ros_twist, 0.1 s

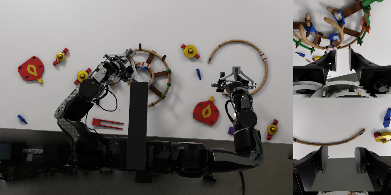R 351 -331 90, 72 6 -69, -4 100 5, 50. L 352 80 127, 39 -31 -87, 62 79 0, 25. Camera 10 -17 1560, 15 1 -99, 7 -100 0

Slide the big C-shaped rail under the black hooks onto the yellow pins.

right_twist: {linear: {x: -0.053, y: -0.296, z: -0.098}, angular: {x: -0.03, y: 0.25, z: -1.25}}
right_gripper: {position: 0.050}
left_twist: {linear: {x: 0.000, y: 0.000, z: 0.000}, angular: {x: 0.00, y: 0.00, z: 0.00}}
left_gripper: {position: 0.026}
